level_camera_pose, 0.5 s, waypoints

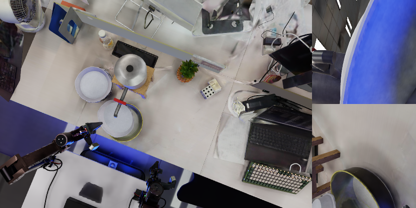R 2 1290 -224, 11 71 69, -12 70 -70, 60. L -269 1281 -14, 90 -15 40, 14 99 6, 3. Camera 1514, 0 100 7, 100 0 0
R500823194511571569488570430060 L433820247590485540514599506003

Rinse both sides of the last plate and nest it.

L432820247590483541515599507000
